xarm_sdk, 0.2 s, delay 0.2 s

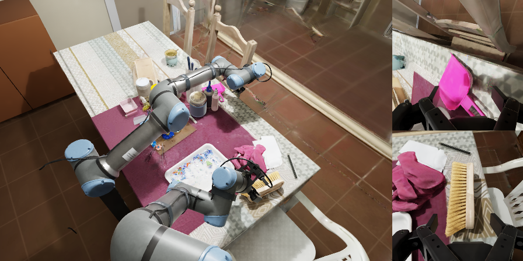R 533 -226 110, 57 -6 -82, -10 -99 0, 87. L 885 351 82, -2 62 -78, 25 -75 -61, 86. Camera 79 -459 1082, 35 50 -79, 82 -58 0
right.set_servo_cartesian([533.1, -225.8, 110.4, 179.8, -34.8, -5.6])
right.set_gripper_position(848)
left.set_servo_cartesian([884.6, 351.3, 81.9, -142.1, -8.1, 12.2])
left.set_gripper_position(836)

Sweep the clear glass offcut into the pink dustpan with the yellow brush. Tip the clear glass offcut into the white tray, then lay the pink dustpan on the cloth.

right.set_servo_cartesian([547.0, -225.1, 87.9, 179.7, -34.7, -7.8])
left.set_servo_cartesian([880.4, 359.2, 64.4, -142.0, -7.1, 11.6])
left.set_gripper_position(260)
